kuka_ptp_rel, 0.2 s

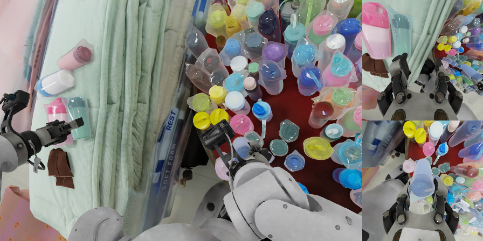R joints 14 -58 14 -117 8 31 80, 325 13 385, 16 38 -91, 84 -54 -8, 56. L joints 52 99 -54 -122 -85 2 -61, 227 437 563, 39 24 -89, 62 -78 6, 63. Camera 359 -92 977, -1 47 -88, 37 -82 -44

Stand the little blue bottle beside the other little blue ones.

R: PTP_REL {A1 3.57, A2 -0.74, A3 -5.13, A4 0.88, A5 2.34, A6 0.47, A7 2.98}
R: GRIP(36.3)
L: PTP_REL {A1 -1.05, A2 0.23, A3 -0.24, A4 -0.48, A5 7.89, A6 -1.38, A7 -1.18}
L: GRIP(63.5)
